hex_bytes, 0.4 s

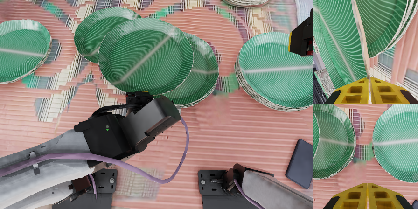R 271 249 217, 1 88 48, 100 -1 0, 0. L -50 426 180, 1 63 77, -9 77 -63, 1. Camera 557, -2 94 35, 100 2 0

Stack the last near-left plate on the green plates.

800800800800800800FFF91689490E7FD96A91FFFF
